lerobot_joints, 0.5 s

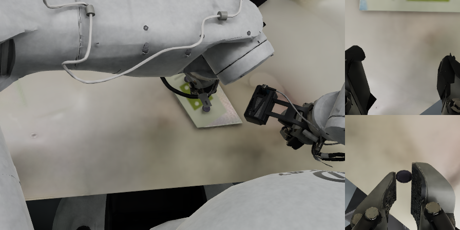R joints -15 -33 -26 -121 -31 15 63, 220 -209 62, 0 0 -100, 89 -46 0, 13. L joints 11 -71 10 -100 15 28 -72, 311 21 132, 4 -3 -100, -82 -58 -2, 59. Camera 139 196 842, 14 -20 -97, -3 -98 20
{"right_j1.pos": -14.5, "right_j2.pos": -33.3, "right_j3.pos": -25.8, "right_j4.pos": -121.4, "right_j5.pos": -31.2, "right_j6.pos": 15.3, "right_j7.pos": 62.9, "right_grip.pos": 10, "left_j1.pos": 11.4, "left_j2.pos": -70.8, "left_j3.pos": 10.2, "left_j4.pos": -99.6, "left_j5.pos": 15.1, "left_j6.pos": 28.1, "left_j7.pos": -71.6, "left_grip.pos": 49}

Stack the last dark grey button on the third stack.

{"right_j1.pos": -15.9, "right_j2.pos": -43.6, "right_j3.pos": -20.9, "right_j4.pos": -115.8, "right_j5.pos": -30.4, "right_j6.pos": 12.0, "right_j7.pos": 67.3, "right_grip.pos": 8, "left_j1.pos": 10.5, "left_j2.pos": -57.9, "left_j3.pos": 9.6, "left_j4.pos": -108.1, "left_j5.pos": 13.7, "left_j6.pos": 31.7, "left_j7.pos": -68.2, "left_grip.pos": 50}
